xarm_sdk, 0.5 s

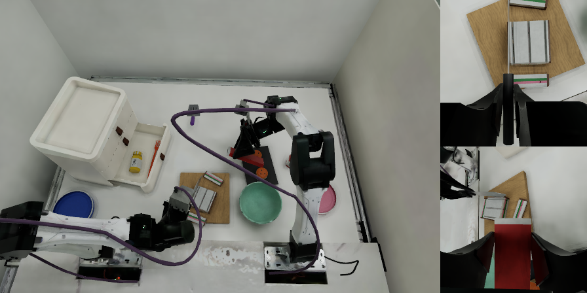R 336 -104 138, -24 88 -41, 78 -8 -62, 50. L 126 70 92, 73 -28 -63, -36 -93 0, 14. Camera -89 -42 963, 47 0 -88, 3 -100 2
right.set_servo_cartesian([336.3, -103.5, 137.7, -123.2, -41.7, 38.8])
right.set_gripper_position(469)
left.set_servo_cartesian([125.5, 70.0, 92.0, -179.7, -51.1, -21.4])
left.set_gripper_position(130)

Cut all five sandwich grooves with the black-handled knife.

right.set_servo_cartesian([336.1, -103.5, 137.7, -123.2, -41.5, 38.7])
right.set_gripper_position(331)
left.set_servo_cartesian([130.7, 61.6, 92.0, -180.1, -54.2, -19.1])
left.set_gripper_position(0)
